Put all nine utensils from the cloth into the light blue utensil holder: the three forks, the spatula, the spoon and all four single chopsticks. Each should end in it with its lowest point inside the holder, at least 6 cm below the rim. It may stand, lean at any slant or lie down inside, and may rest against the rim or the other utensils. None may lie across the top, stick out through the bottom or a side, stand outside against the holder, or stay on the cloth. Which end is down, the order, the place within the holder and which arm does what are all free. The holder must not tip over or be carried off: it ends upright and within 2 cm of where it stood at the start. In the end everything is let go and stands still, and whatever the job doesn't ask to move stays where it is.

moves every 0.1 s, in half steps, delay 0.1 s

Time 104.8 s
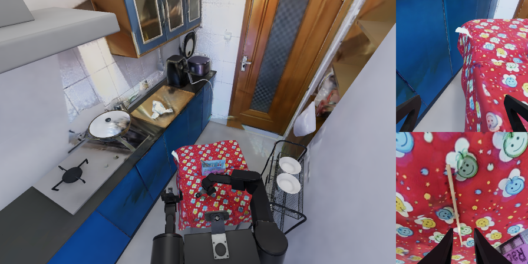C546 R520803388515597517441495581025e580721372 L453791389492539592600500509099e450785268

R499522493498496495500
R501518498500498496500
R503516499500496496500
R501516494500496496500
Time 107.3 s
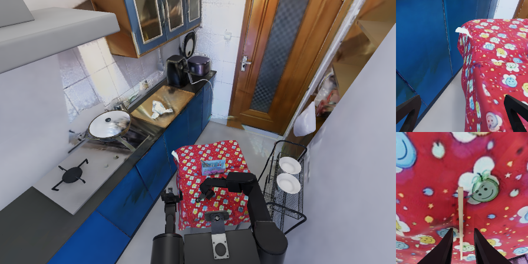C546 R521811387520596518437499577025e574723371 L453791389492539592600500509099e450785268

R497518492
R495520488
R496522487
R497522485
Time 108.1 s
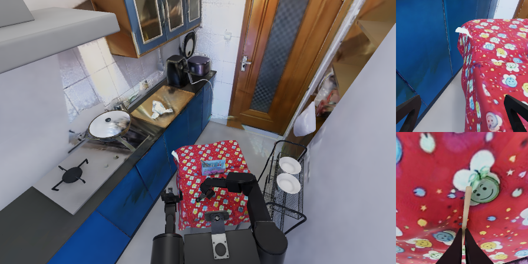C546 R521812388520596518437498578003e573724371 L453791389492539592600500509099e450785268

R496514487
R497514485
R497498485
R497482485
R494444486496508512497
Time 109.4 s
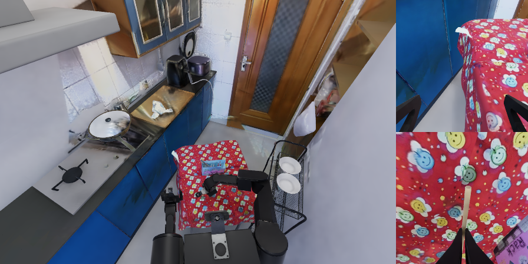C546 R519792383503599515451488586003e590718371 L453791389492539592600500509099e450785268

R500490500
R499492502
R502492505
R503494504
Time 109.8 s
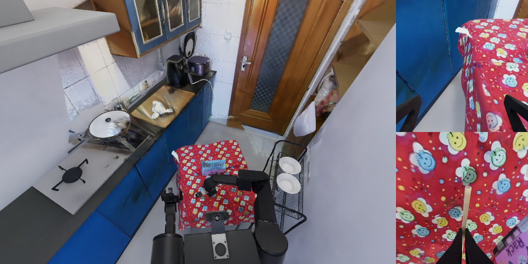C546 R519792383502599515450488586003e590718371 L453791389492539592600500509099e450785268

R504498502
hold
hold
hold
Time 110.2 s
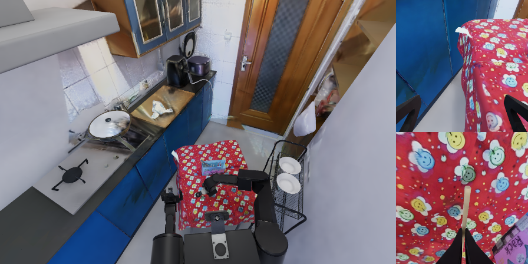C546 R519791383502599515450488586003e591717371 L453791389492539592600500509099e450785268

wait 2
R500484518500508509497
R497470532500514518497
R499452554501520525497
R499442563502524530497
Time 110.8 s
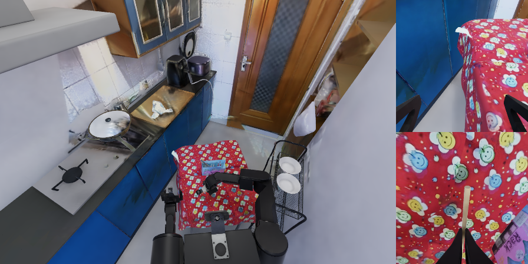C546 R519787387493599515458483589003e595716370 L453791389492539592600500509099e450785268

R501442568501526532497
R504446567500526531497
R505446570501528530497
R505446570502528530497
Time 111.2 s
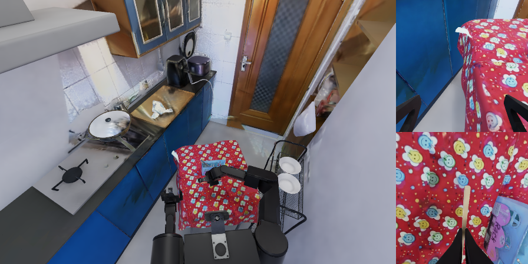C546 R517775399472594518478476594003e602714367 L453791389492539592600500509099e450785268

R506444573501528532497
R506446571500528531497
R506448571501528530497
R506450568500528531497
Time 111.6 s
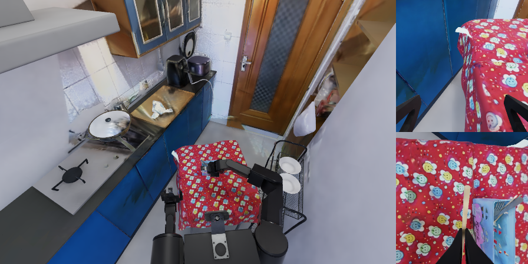C546 R517763411455585525501472596003e607713366 L453791389492539592600500509099e450785268

R506452571498528530497
R511458571498526530497
R509468574498526530497
R509474574497526528497e492524498
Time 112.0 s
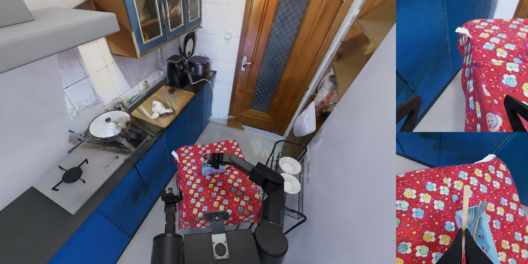C546 R516751424441573535522473594003e609713365 L453791389492539592600500509099e450785268

R508490554495518518497e489524499
R499510551494516520497
R487518561495516522497
R488524559494516520497
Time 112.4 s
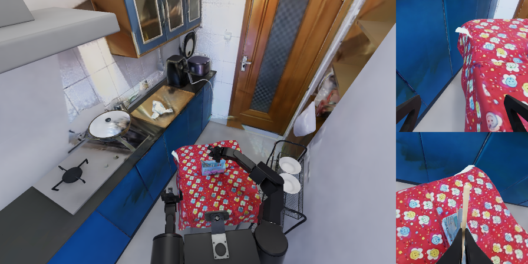C546 R518747436434563542537478590003e608715365 L453791389492539592600500509099e450785268

R501552541495512511497
R508580524495508506497
R507598513493506505497
R504600502493504501497
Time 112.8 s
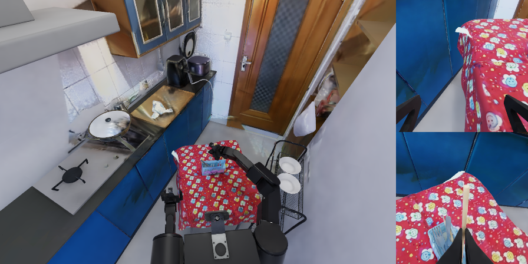C546 R520754444433557547545481587003e605719365 L453791389492539592600500509099e450785268

R500596496494502499497
R499590493494500499497
R497572492492500498497
R496562494494500499497
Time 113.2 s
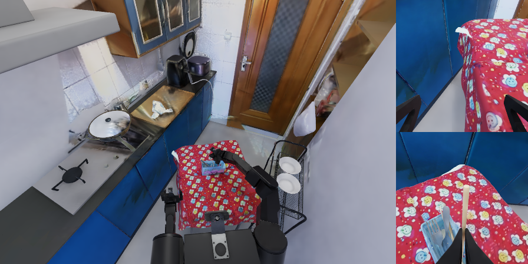C546 R522767444433557547546482587003e604724364 L453791389492539592600500509099e450785268

R494556495
R494562490495500497497
R495562488493500496497
R492550489494498499497e484528496
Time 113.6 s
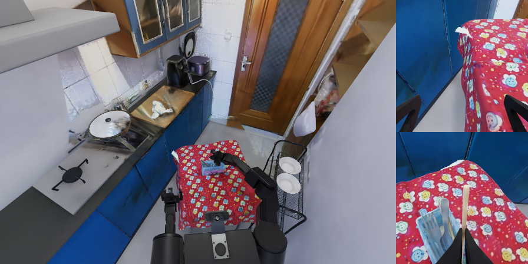C546 R523772444433557548546481587003e602726364 L453791389492539592600500509099e450785268

R493542492e484526496
R490538493494502504497
R492536494
R492536494
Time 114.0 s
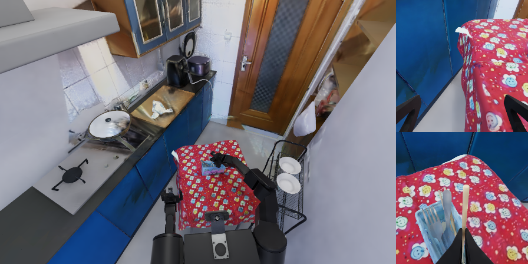C546 R523776444433558547545481587003e601728363 L453791389492539592600500509099e450785268

R491538491
R491534491494500499517
R489528490494500499517
R487522491496500500513
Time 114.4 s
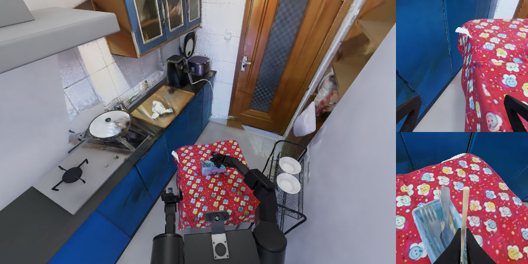C546 R524778444433558547545481587017e601729363 L453791389492539592600500509099e450785268

R487522491
R486522488
R486522488
R491518491
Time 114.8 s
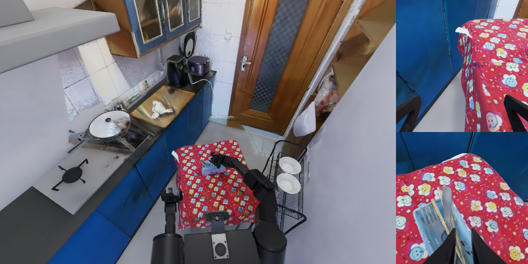C546 R522779443433558546545482588019e601729363 L453791389492539592600500509099e450785268

R499512497
R504504502
hold
hold
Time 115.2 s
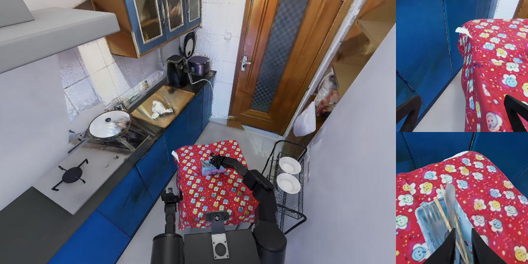C546 R522781443433558546545483588019e601730363 L453791389492539592600500509099e450785268

R513478489
R530456477
R543422468498500495500
R560408470496502482500
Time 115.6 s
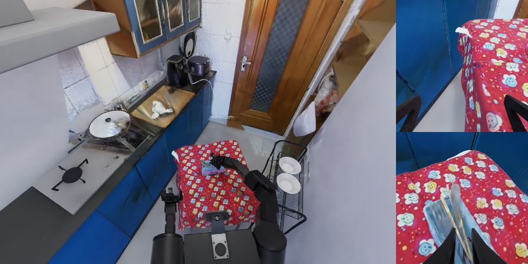C546 R527777439437564544546485588019e605728362 L453791389492539592600500509099e450785268

R542400474494500477500
R523390482494500477500
R516386490496500478500
R525400486495502475500
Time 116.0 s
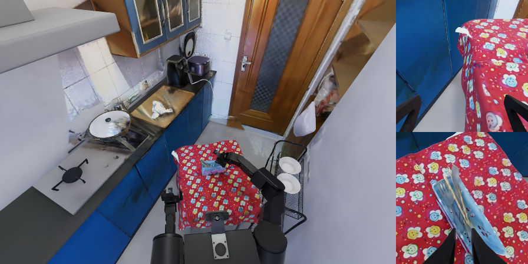C546 R534763433452579537545486588019e612722361 L453791389492539592600500509099e450785268

R522436496499502484500e513472502
R508460502505498498500e510492498
R504484502
R504496497
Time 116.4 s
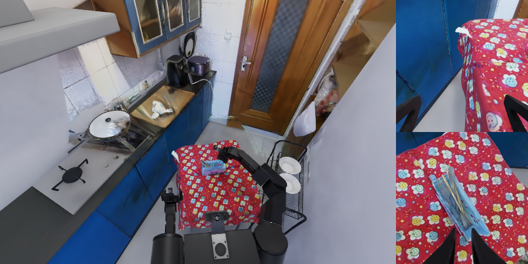C546 R536755433458583537546484588019e613717362 L453791389492539592600500509099e450785268

R504496497
R505496496
R502496496
R504496497
R505498498
R504498500
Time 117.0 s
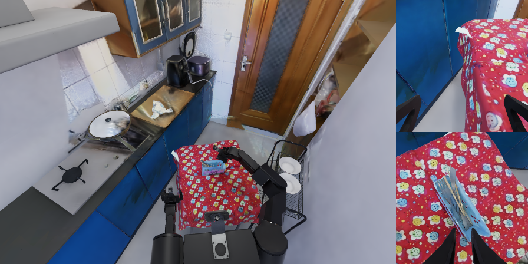C546 R536754433457582538545483588019e613717362 L453791389492539592600500509099e450785268

hold
hold
hold
hold
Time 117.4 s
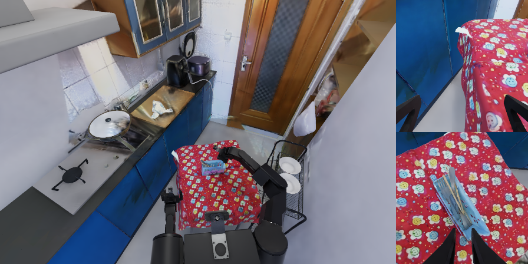C546 R536754433457582538545483588019e613717361 L453791389492539592600500509099e450785268

hold
hold
hold
hold
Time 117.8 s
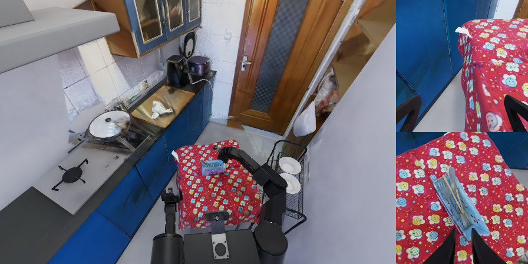C546 R536754433457582538545483588019e613717361 L453791389492539592600500509099e450785268

hold
hold
hold
hold
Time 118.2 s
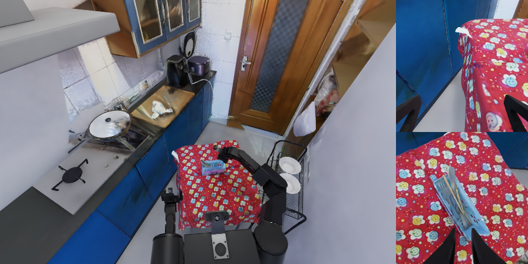C546 R536754433457582538545483588019e613717361 L453791389492539592600500509099e450785268

done
